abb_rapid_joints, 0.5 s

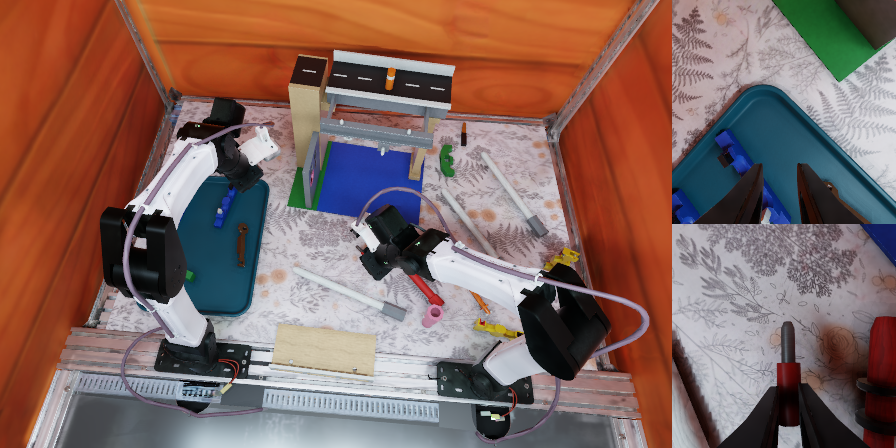R joints 48 89 51 -24 0 -1, 251 -43 66, 32 34 -88, 73 -68 0, 12. L joints -6 98 82 -53 6 39, 395 248 143, 34 -14 -93, -70 -70 -14, 21. Camera -135 19 940, 47 2 -88, 8 -100 2
T_ROB_R: MoveAbsJ [48.2,88.8,51.4,-24.3,0.2,-0.7], vmax, fine, tool0;
T_ROB_R: g_MoveTo 12.2;
T_ROB_L: MoveAbsJ [-6.2,97.9,82.1,-53.2,5.9,38.7], vmax, fine, tool0;
T_ROB_L: g_MoveTo 20.7;

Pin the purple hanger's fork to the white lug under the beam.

T_ROB_R: MoveAbsJ [48.3,86.9,53.4,-26.8,0.0,-0.5], vmax, fine, tool0;
T_ROB_R: g_MoveTo 0.0;
T_ROB_L: MoveAbsJ [10.7,115.5,95.5,-50.0,13.0,31.0], vmax, fine, tool0;
